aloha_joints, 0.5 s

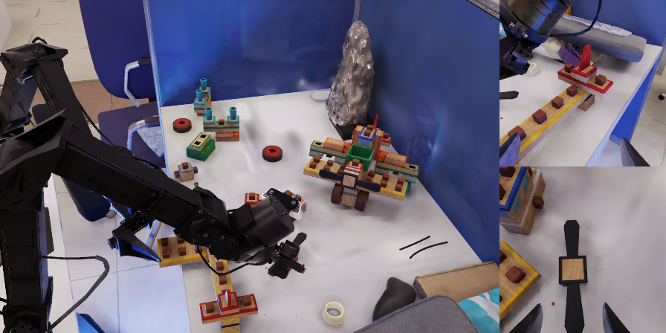R joints -13 101 60 -11 -27 -32, 437 -314 80, 61 33 -72, 49 -87 0, 46. L joints -61 131 71 49 1 4, 264 -239 95, 41 -89 -18, -91 -42 -1, 77. Camera 161 -819 740, 31 71 -63, 92 -40 0
[-1.063, 2.281, 1.245, 0.863, 0.013, 0.077, 0.87, -0.229, 1.762, 1.055, -0.197, -0.467, -0.553, 0.52]

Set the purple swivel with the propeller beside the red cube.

[-1.063, 2.281, 1.245, 0.863, 0.013, 0.077, 0.88, -0.224, 1.823, 1.048, -0.129, -0.494, -0.580, 0.52]
